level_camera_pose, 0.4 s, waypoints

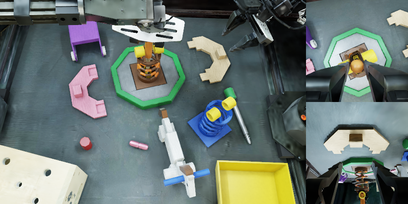R 258 615 508, -61 78 -15, 23 0 -97, 54. L 13 517 422, 7 88 47, 99 1 -16, 19. Camera 699, 4 90 44, 100 -5 0
R564654377439578485523500403054 L503629356507588547599501484019

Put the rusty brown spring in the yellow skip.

R532637365438577484525500403054 L503605357531587539579498439000
